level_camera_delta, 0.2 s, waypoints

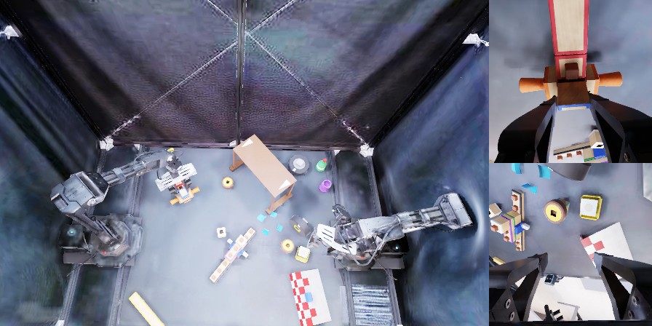R 282 1061 175, -41 91 -10, 87 35 -34, 57. L -207 1171 415, 13 97 -22, 87 -1 50, 31. Camera 1245, 3 91 42, 100 -3 0

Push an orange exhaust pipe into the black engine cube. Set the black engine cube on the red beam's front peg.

R500500499501500500501 L498506498500500502487
